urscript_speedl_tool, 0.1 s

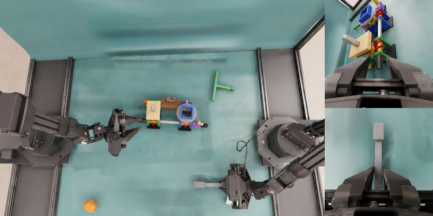R 207 998 -9, -61 79 1, 3 1 100, 13. L -104 959 217, 88 38 28, -5 66 -75, 33. Camera 1039, -1 96 28, 100 1 0

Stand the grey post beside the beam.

speedl(in_tool([0.033, 0.002, -0.042, 0.01, -0.01, -0.04]), a=5) # right
rq_move(255) # right
speedl(in_tool([0.000, 0.000, 0.000, 0.00, 0.00, 0.00]), a=5) # left
rq_move(135) # left
